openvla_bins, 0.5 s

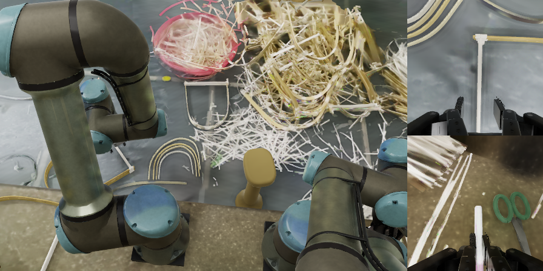R 461 291 993, 14 83 54, -96 25 -14, 11. L -295 33 1310, 0 50 87, -81 51 -29, 43. Camera 1191, 0 -50 -87

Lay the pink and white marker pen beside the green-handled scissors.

127 131 134 128 128 128 10 126 132 139 128 128 128 10
